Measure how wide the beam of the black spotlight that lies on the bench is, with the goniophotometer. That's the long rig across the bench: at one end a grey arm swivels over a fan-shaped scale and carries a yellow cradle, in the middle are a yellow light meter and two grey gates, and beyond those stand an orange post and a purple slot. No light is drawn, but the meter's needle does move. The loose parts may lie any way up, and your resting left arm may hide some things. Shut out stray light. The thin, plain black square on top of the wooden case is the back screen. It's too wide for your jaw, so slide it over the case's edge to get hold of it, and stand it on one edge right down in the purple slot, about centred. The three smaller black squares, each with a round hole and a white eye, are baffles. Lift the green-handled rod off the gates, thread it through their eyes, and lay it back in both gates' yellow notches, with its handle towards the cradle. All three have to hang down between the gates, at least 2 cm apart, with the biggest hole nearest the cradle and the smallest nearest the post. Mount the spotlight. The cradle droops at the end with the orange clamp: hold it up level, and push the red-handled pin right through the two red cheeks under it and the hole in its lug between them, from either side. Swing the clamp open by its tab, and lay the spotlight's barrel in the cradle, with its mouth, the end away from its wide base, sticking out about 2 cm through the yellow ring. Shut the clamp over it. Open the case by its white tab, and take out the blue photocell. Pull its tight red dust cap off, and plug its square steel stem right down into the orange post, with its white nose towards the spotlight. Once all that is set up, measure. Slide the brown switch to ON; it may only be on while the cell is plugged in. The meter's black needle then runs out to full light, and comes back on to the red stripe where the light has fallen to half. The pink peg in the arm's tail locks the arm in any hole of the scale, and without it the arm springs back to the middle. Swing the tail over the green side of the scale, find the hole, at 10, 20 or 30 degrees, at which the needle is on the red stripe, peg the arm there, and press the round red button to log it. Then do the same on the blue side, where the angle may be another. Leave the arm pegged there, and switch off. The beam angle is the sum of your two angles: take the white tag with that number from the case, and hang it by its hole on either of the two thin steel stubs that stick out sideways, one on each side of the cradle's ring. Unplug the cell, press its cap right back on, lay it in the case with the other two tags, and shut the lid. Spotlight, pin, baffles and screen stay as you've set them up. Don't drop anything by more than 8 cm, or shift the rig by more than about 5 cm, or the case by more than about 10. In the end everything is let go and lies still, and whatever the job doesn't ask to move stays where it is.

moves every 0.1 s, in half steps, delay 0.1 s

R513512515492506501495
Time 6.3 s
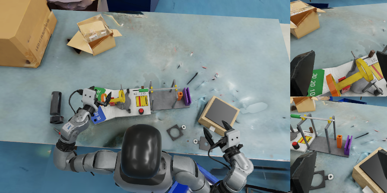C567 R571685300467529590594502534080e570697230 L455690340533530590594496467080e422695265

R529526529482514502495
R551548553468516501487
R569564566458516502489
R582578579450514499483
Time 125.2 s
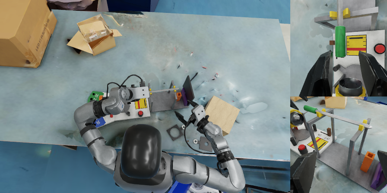C567 R544703325437526573576500565079e582683246 L496703340542583537512535407033e442676305

L508482503506504495500
L508482503506504497500
L508482503506504497500
L506482503506502497500
L506482503506504497500
L517488510506504495500
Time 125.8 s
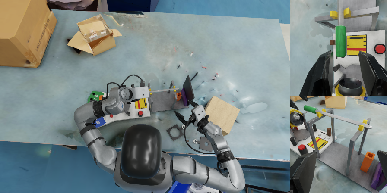C567 R544703325437526573576500565079e582683246 L495703340542583537512535407033e443676305

L528494519507506493500
L524494520508504495500
L511490515508502497500
L507484507508502497500
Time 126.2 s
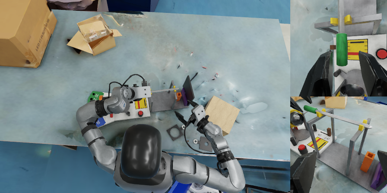C567 R544703325437526573576500565079e582683246 L498705341544582537511536407033e444677306

L507482505508502497500
L507482505506502497500
L507482505506502495500
L507482505506502495500
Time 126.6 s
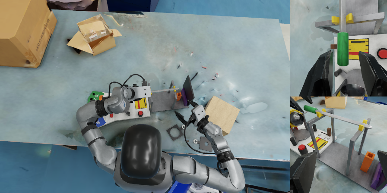C567 R544703325437526573576500565079e582683246 L498705341544582537512536407033e444677306

L509480505506504495500
L509478505508504495500
L509478505508504497500
L507480505506502497500
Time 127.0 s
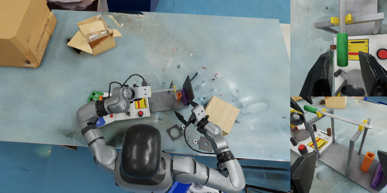C567 R544703325437526573576500565079e582683246 L498705341544582537511536407033e444678306

L507480505506502497500
L507480505506502497500
L507480505506502497500
L513486513508504495500
L520492520510504495500
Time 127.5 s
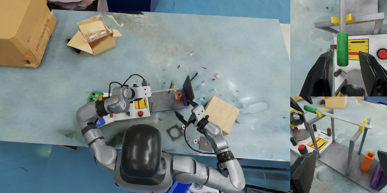C567 R544703325437526573576500565079e582683246 L498705342544582537512536407033e444678306

L522494520510504495500
L518496518508502497500
L511492513508502497500
L509488509508502497500
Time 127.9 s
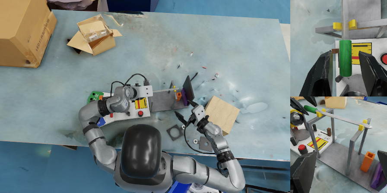C567 R544703325437526573576500565079e582683246 L501707344545581538511537408033e445679307

L507484505506502497466
L507482505506502497466
L507482505506502497480
L507482505506502497485
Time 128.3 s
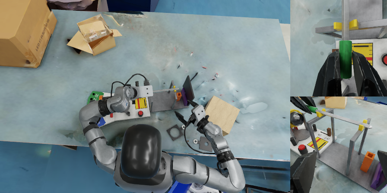C567 R544703325437526573576500565079e582683246 L501708344545581538512537408016e446679307

L507482505506502497485
L507482505506502497485
L507482505506502497490
L507482505506502497490
L507482505506502497490
L506486501
L504490502
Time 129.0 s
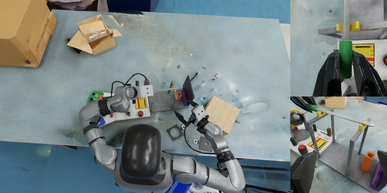C567 R544703325437526573576500565079e582683246 L501707344545580539511539408016e446678307

L504492502
L502494502
L502494500
L502492500
L502492502
L500494502
L502494502
L502494500
L502494502
L502494502
R499518490496500498500 L500472500
R500536480489502495500 L502450500502504498490
R502566460481506490500 L495436488500518500490
R501584446474508484500 L486438475498532500490
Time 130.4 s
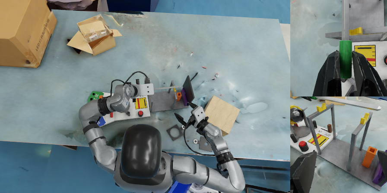C567 R544708322439532573577502564079e581683243 L501699344547579540509540409016e444675306

R501598430470510481500 L478452454498544502490
R501600422470510479500 L474464436498552502490
R502594413470510477500 L476490438498558502490
R503584409469510475500 L483510443498562500490
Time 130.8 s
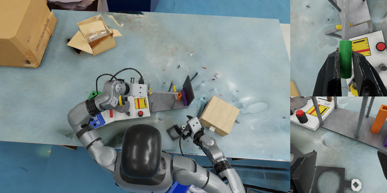C567 R546726309450552569582504556079e579681236 L495692337554580526485539409016e437671301

R504568417474510476500 L490524457498562500490
R503554425478510480500 L489524467500560500490
R500538442483506486500 L490524475502560500490
R499528452487504489500 L488524479500560500490
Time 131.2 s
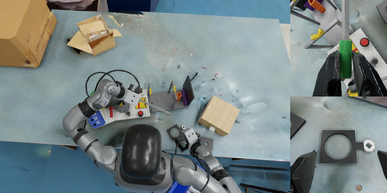C567 R548736297463567564586500550079e577678231 L493698330559581503453537420016e434675298

R495516472491502495500 L490522481500560500490
R494510482 L490522481500560500490e518508518
R493506489 L487520485500556500490e520502518
R493504491 L488518483498554498490
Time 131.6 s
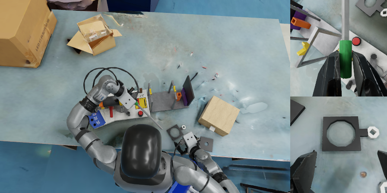C567 R548737294465570563587499549079e576677230 L491702328555582483428537441016e436678301

R493504491e505490508 L494514484498544498490
R491504491e505488508 L495508490500534496490
R491504489 L495504492498520498490
R493506489 L499500494496510496490
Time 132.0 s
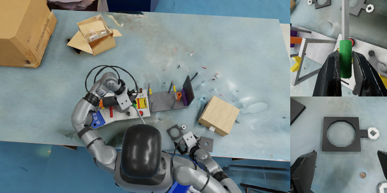C567 R548737294466570562586497550079e577676231 L490705327550582472416536459016e439678303

R493506489 L501498494496502496490
R495506490 L504494496
R495506490 L504492496
R495504490 L504492498
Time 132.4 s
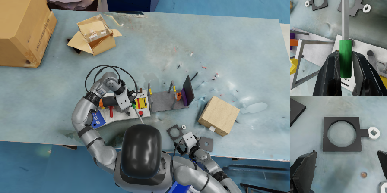C567 R548737294466570562586498550079e577676231 L489706326549582471416535459016e440677304

R495504490 L504492498
R495504490 L504492498
R495504490 L504492496
R495504490 L504492496
R495504492 L504492498
R495504494 L504494498
R495504494 L502494498
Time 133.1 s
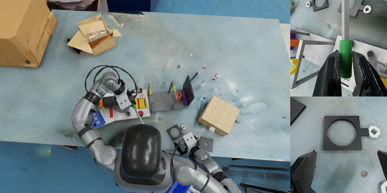C567 R548737294465570562587498550079e577676231 L489705326550582471416536459016e440677304

R495504492 L502494498
R495504492 L502494498
R495504492 L502494498
R495504492 L502494498
R495504492 L502496498
R495504492
R495504492
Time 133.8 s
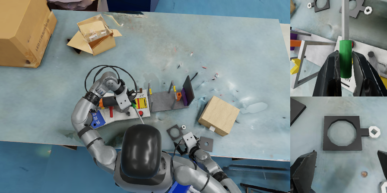C567 R548737294465570562587499550079e577676231 L489705326551581470417537458016e440677304

R495502494
R498500498
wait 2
R491512509
R484526518
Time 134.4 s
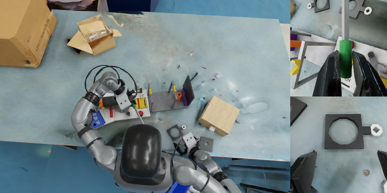C567 R547738294465570562587499550079e577677231 L490705326551581470417537459016e440676304

R484534518
R491536509494502499500
R494532503494502499500
R495526507
